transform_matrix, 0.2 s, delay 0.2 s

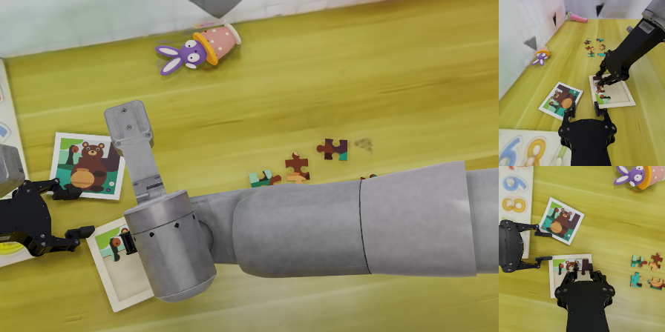R 438 105 23, 42 9 -91, 20 -98 -1, 27. L 475 203 20, 17 -81 -57, -98 -20 -1, 46. Camera 120 54 886, 40 -8 -91, -19 -98 0
right matrix: 0.886 0.204 0.415 0.438 0.183 -0.979 0.092 0.105 0.425 -0.005 -0.905 0.023; gripper: 0.027
left matrix: 0.105 -0.980 0.169 0.475 -0.556 -0.198 -0.807 0.203 0.825 -0.009 -0.566 0.020; gripper: 0.046

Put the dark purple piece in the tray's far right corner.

right matrix: 0.886 0.208 0.415 0.438 0.186 -0.978 0.093 0.107 0.425 -0.005 -0.905 0.022; gripper: 0.022
left matrix: 0.103 -0.980 0.168 0.475 -0.557 -0.197 -0.807 0.203 0.824 -0.011 -0.566 0.020; gripper: 0.045
